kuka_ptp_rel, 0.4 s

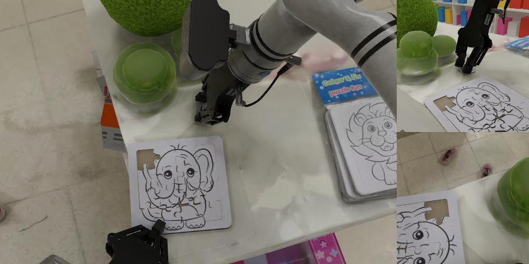R joints 82 100 -82 -20 -126 -81 123, 496 -45 16, 12 36 -93, 95 -32 0, 27. L joints 13 -108 107 116 115 45 -133, 344 66 13, 61 -65 -45, -73 -69 0, 0. Camera 125 79 839, 37 -12 -92, -30 -95 0

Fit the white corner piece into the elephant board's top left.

R: PTP_REL {A1 0.50, A2 -0.40, A3 0.14, A4 0.06, A5 0.04, A6 -0.57, A7 0.15}
R: GRIP(26.1)
